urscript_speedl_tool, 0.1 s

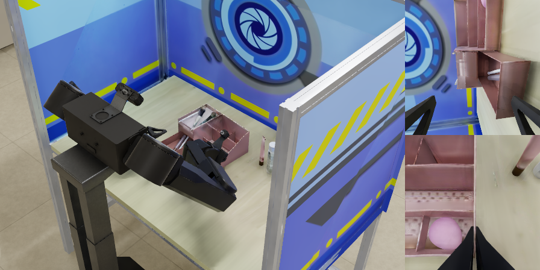R 85 1467 1656, 53 71 48, 67 1 -75, 2. L -161 1428 1718, 82 14 55, -11 99 -8, 97. Camera 1513, 0 63 78, 100 0 0

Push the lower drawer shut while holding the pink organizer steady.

speedl(in_tool([0.001, -0.003, 0.000, 0.02, -0.03, 0.00]), a=5) # right
rq_move(255) # right
speedl(in_tool([0.000, 0.000, 0.000, 0.00, 0.00, 0.00]), a=5) # left
rq_move(7) # left
